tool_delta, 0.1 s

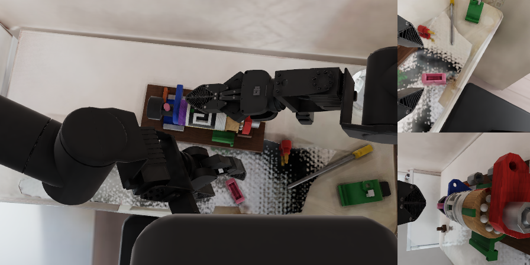R -9 716 208, -85 51 10, -11 1 -99, 0. L 50 752 64, 51 86 -5, -79 45 -41, 64. Camera 855, 0 98 21, 100 0 0

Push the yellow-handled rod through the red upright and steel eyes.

R500500500 L482491499491491514501
